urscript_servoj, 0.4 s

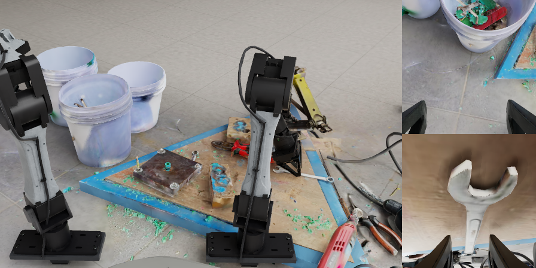R joints -14 107 62 -45 29 -90, 283 -385 21, -12 -46 -88, 97 -25 0, 34. L joints 44 87 102 -92 32 65, 261 359 292, 50 -24 -83, -42 -91 1, 73. Camera -747 -125 835, 83 1 -56, 2 -100 0
servoj([-0.2504, 1.8671, 1.0805, -0.7823, 0.4981, -1.5702]) # right
rq_move(168) # right
servoj([0.7729, 1.5250, 1.7750, -1.6015, 0.5514, 1.1412]) # left
rq_move(65) # left

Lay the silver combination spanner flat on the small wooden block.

servoj([-0.2500, 1.8900, 1.0810, -0.7729, 0.5009, -1.5711]) # right
rq_move(245) # right
rq_move(63) # left
